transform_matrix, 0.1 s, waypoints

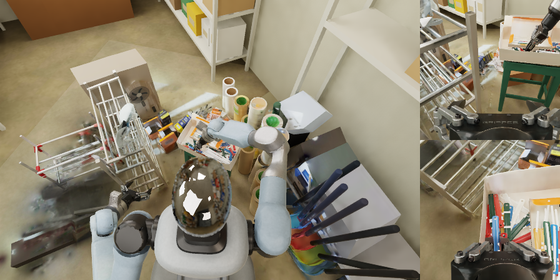R 591 89 468, 12 42 -90, 90 -42 -7, 12. L 299 322 580, 79 -23 -57, -28 -96 1, 104. Camera -172 -21 1708, 56 2 -83, 5 -100 1
right matrix: 0.410 0.904 0.119 0.591 0.806 -0.420 0.417 0.089 0.427 -0.075 -0.901 0.468; gripper: 0.012
left matrix: 0.552 -0.275 0.787 0.299 -0.153 -0.961 -0.229 0.322 0.820 0.006 -0.573 0.580; gripper: 0.104

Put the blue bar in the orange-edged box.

right matrix: 0.380 0.909 0.170 0.592 0.825 -0.416 0.382 0.097 0.418 -0.005 -0.908 0.491; gripper: 0.000
